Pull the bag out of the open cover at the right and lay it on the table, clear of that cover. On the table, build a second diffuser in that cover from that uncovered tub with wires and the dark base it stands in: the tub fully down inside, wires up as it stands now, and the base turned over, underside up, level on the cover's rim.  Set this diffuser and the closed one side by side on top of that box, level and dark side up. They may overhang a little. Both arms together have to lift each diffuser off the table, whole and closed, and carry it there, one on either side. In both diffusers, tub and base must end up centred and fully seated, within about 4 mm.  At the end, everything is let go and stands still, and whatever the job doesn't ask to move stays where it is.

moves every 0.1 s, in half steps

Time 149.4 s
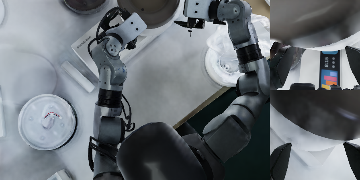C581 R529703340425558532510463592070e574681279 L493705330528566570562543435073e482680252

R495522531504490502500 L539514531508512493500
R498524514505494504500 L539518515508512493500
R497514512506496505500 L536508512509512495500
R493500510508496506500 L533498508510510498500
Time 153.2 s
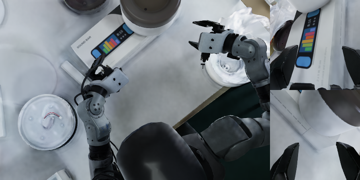C581 R539703319430554546516449585049e588682254 L482715301529546584565554447064e477707219

R508510447511508490500 L489508456522500495500
R518512449508504486491 L485500456519500491500
R529520445503504484491 L477502448519502487500
R541528428500504480494 L468512433519500482500
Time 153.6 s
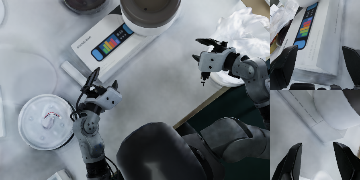C581 R542706311434557549515446583041e589681244 L479717294530538588567557452064e477709209

R527516449502502486500 L480502452517500486500
R536518453498500486491 L470498454508500482492
R546522451490500483491 L458494451501500478492
R562532440485500480494 L446498439496502474495
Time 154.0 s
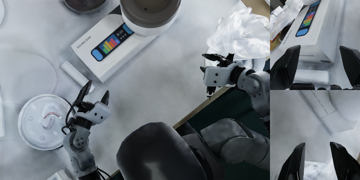C581 R548709300440565547509447584032e590676234 L472718284533530589573552455057e475708200

R546524455488502484500 L462498452498500479500
R551522459482502487500 L456496456491498481500
R564524461475502487500 L448494455483496479500
R569526458473502488500 L441494452477496479500
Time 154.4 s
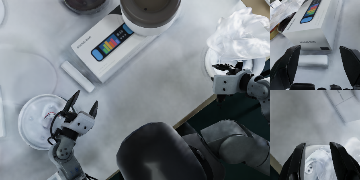C581 R557713294446574539503455589031e590672230 L463717276536532588578542453056e471706196

R572524462467504490500 L438490453475494478500e460474478
R575524464462506492500 L433492453470492480500
R563516471468506494500 L449496462474492484500
R566514475466508498500 L449498462473490486500
